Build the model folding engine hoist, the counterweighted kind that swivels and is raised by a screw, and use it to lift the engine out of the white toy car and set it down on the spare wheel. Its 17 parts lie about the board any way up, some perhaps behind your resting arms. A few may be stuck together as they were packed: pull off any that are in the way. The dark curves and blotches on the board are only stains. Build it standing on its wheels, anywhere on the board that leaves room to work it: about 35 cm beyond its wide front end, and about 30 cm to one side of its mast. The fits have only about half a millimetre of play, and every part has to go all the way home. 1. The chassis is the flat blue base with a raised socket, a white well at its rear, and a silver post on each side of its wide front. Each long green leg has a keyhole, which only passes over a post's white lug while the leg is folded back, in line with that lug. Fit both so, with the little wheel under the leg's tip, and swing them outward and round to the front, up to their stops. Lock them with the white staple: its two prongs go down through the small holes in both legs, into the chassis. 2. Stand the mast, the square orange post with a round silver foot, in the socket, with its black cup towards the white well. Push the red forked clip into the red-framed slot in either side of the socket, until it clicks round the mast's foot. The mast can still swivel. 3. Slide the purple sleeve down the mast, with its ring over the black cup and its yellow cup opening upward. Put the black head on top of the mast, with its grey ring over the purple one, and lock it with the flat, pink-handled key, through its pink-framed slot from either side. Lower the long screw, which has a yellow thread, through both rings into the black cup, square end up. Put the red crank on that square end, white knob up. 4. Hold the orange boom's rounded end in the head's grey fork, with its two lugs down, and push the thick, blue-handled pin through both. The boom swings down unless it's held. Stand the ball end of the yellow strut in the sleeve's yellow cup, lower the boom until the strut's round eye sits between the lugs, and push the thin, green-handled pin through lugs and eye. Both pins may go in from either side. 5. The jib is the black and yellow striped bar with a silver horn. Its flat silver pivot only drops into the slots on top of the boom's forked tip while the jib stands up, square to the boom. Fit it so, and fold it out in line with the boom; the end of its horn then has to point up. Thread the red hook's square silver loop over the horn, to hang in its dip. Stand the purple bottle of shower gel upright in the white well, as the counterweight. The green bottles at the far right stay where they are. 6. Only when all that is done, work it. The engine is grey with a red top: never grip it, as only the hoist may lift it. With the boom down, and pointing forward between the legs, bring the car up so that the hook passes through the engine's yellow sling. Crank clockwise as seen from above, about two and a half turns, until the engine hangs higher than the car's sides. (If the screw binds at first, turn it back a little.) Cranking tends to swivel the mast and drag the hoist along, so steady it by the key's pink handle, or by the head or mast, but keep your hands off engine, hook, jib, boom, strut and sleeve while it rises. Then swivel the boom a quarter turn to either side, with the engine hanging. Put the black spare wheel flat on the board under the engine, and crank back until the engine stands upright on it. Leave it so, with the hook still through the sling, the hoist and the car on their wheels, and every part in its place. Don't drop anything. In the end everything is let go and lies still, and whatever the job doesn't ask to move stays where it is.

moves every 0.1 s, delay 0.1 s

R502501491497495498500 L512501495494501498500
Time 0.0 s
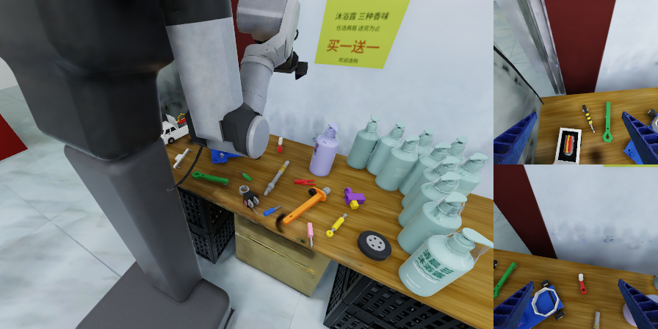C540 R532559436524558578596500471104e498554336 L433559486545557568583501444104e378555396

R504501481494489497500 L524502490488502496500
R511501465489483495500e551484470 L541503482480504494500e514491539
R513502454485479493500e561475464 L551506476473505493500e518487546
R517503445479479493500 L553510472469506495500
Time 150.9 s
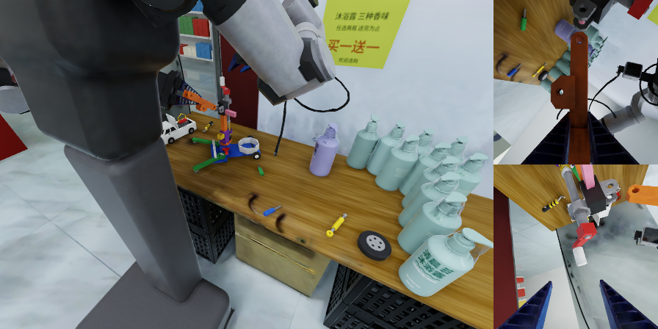C540 R491561453436566541431475432059e528534360 L466573416595530489531421553022e353549380

hold
L502499503499501501490
L503499505
L504500506499501502490
L502501503
L501501501
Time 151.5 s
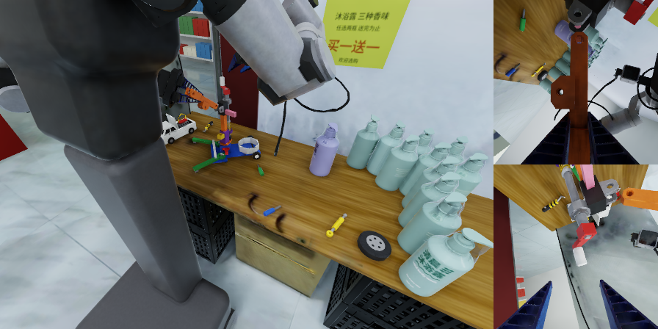C540 R491561453436566541431475432059e528534360 L467572418594531488533423554022e353550383

L500503500
L500503501
L501502500
L501502500
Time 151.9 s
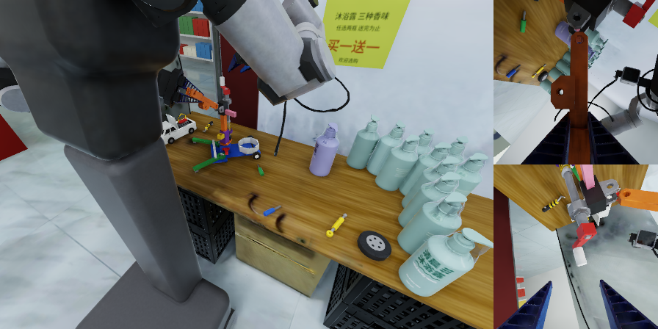C540 R491561453436566541431475432059e528534360 L467573419594532488533423554022e354550384

L501502500
L501502500
L501502500
L502503501
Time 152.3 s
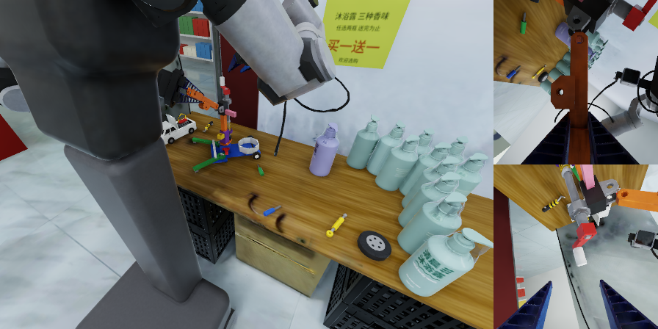C540 R491561453436566541431475432059e528534360 L468573420594532488533423554022e354550385

L503505503
L500500500
L500500500
hold
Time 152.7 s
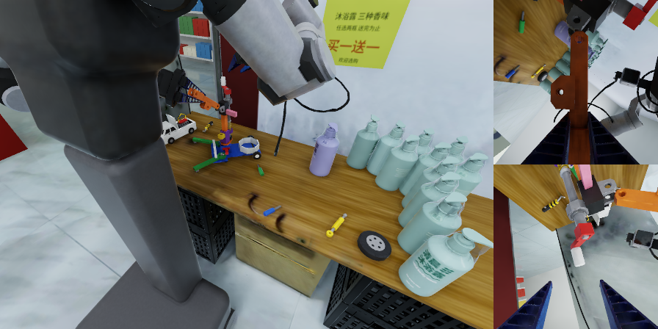C540 R491561453436566541431475432059e528534360 L468573420594532488533423554022e355550385

hold
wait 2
L499498498
L497496496
L498497496
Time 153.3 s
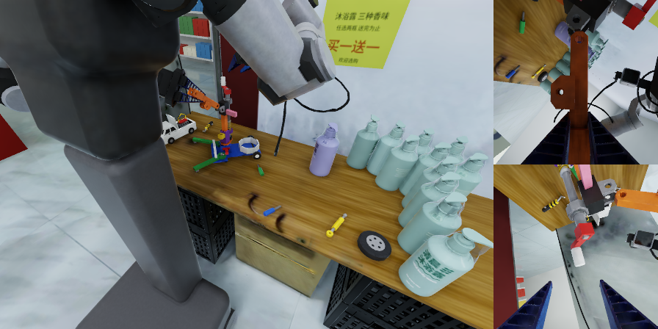C540 R491561453436566541431475432059e528534360 L468572419594532488533423554022e355550385

L498500498
hold
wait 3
L501501499499500498490
L502501498498499496490
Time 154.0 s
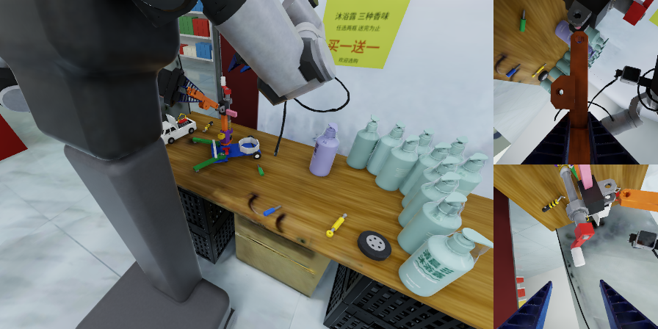C540 R491561453436566541431475432059e528534360 L468572418594531487533422554022e354550384

L501503499498498498490
L501503501
L502502502
L502502502
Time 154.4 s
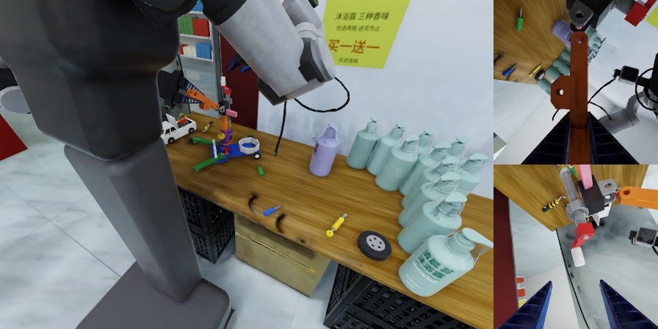C540 R491561453436566541431475432059e528534360 L468573419595529489530423556022e355550383

L503503503
L504504504
L504504504
L500500500
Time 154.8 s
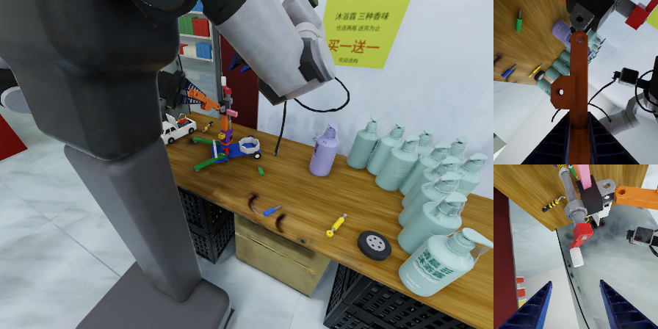C540 R491561453436566541431475432059e528534360 L469574420595528488530422556022e356551383

L500500500
hold
hold
hold
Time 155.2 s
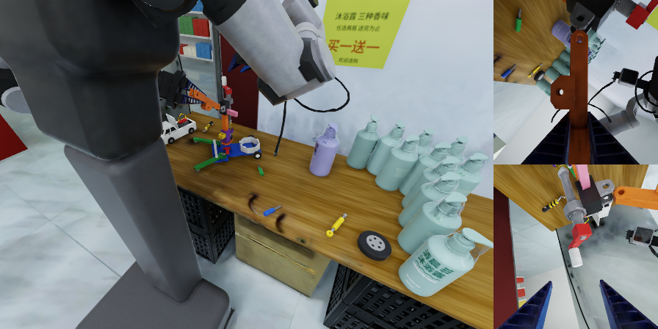C540 R491561453436566541431475432059e528534360 L469574420595529488530423556022e356551383

L499498498
L498496496
L498497497
hold
hold
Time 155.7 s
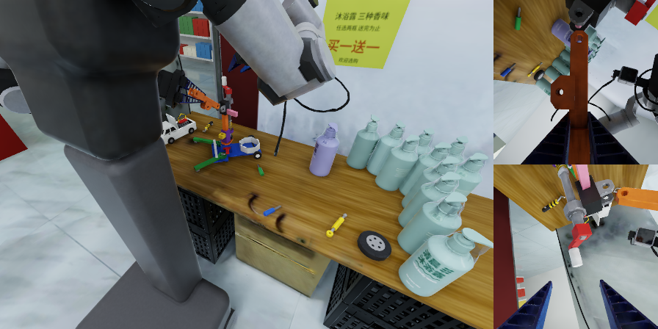C540 R491561453436566541431475432059e528534360 L469573419595529488530423556022e355550383

hold
L500500499500502500490
L500500499500503501490
hold
hold
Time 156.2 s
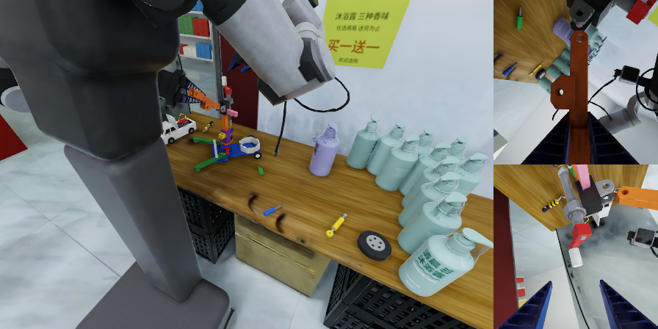C540 R491561453436566541431475432059e528534360 L469573419595529487532423555022e355550384

hold
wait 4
L501500501
hold
L501501501
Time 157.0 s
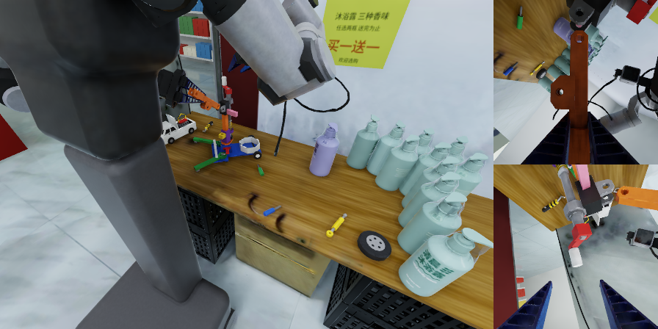C540 R491561453436566541431475432059e528534360 L469573419595530486532423555022e355551385

L501501501
L501501502
L501501502
L502501501
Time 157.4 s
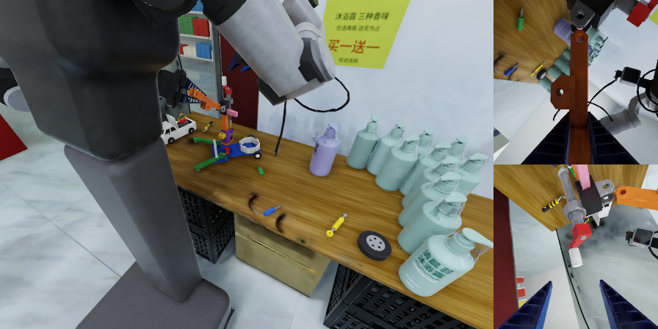C540 R491561453436566541431475432059e528534360 L469574420594530486533423555022e356551386

L502500501
L502500501
L502501502
L502501503
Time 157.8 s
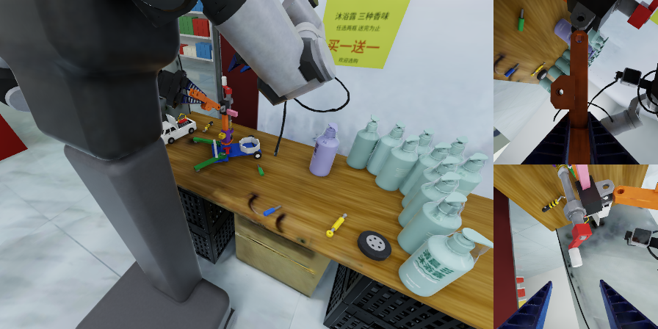C540 R491561453436566541431475432059e528534360 L469574420594530486533423555022e356551386

L503501503
L504502503
L504503504
L504503504
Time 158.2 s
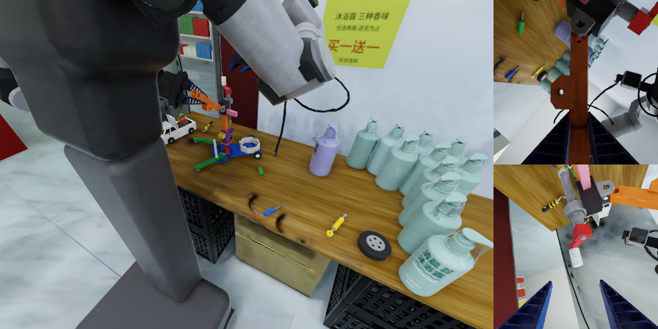C540 R491561453436566541431475432059e528534360 L470575421594530486533423555022e357551387

L504503505
L504503505
L504503504
L503502502
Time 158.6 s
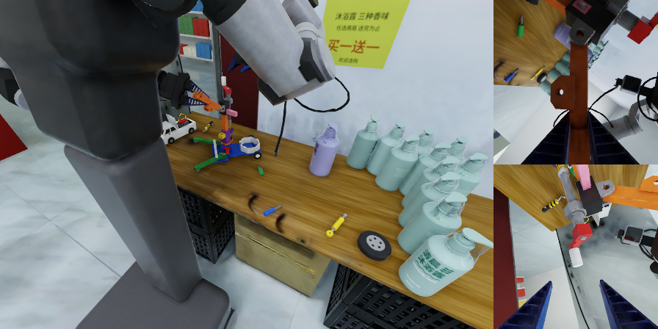C540 R491561453436566541431475432059e528534360 L471577423594530486533423555022e359552389

L502500501
hold
L501498500
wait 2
L501498499
L500498499
hold
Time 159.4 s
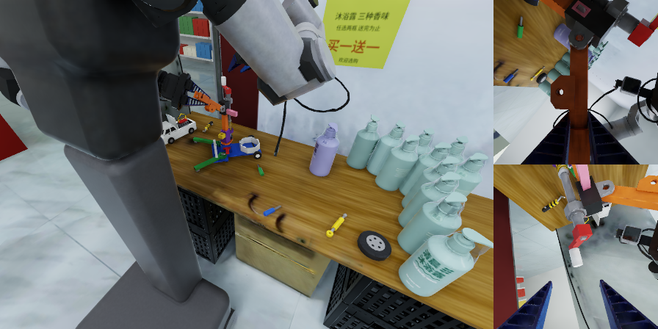C540 R491561453436566541431475432059e528534359 L472577424594530486532423555022e359552389

hold
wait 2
R503507490497505500500
R506515479495510499500 L500501499
R510525463492517497500
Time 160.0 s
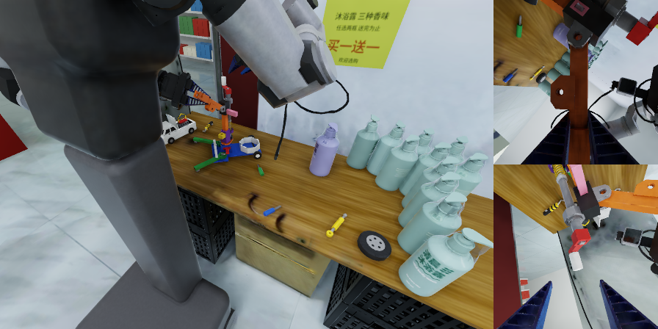C540 R493566447442569543423472442059e527537349 L471577423594530486532423555022e359552389

R512531452490522497500
R512534445490523497500
R512534445489524497500
R512535444489524497492
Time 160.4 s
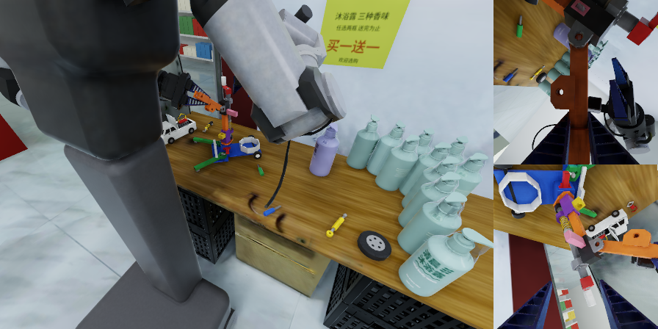C540 R498579428459578548409469473059e523542328 L471577423594530486532423555022e359552389

R512535444489524497492e465507444
R512535444488524497488e459505449
R512534445488525498492
R512535444488525497489
